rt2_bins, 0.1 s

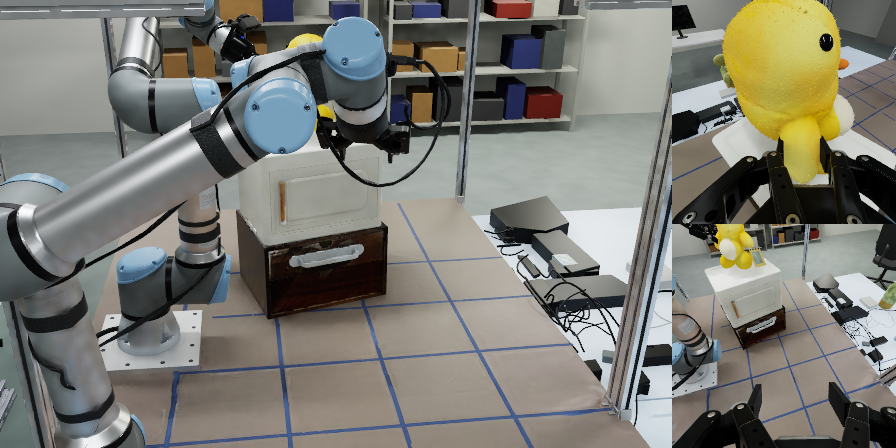R 453 -74 620, 19 69 -70, 96 -29 -2, 74. L 359 669 575, 73 -47 -50, -53 -85 1, 40. Camera 256 -1149 988, 12 90 -41, 99 -13 0

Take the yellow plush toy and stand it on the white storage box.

0 128 128 128 128 128 128 38 128 128 127 128 128 128 253
